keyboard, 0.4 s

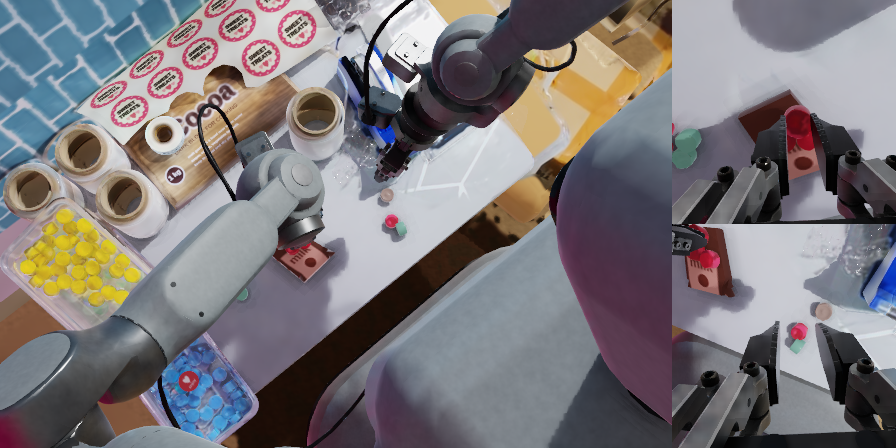R 67 1147 267, -24 95 -19, 53 30 80, 26. L -64 1222 198, 0 100 0, 90 0 43, 15. Camera 1280, 0 99 17, 100 0 0

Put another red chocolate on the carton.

L> a1 f16 s1 x7
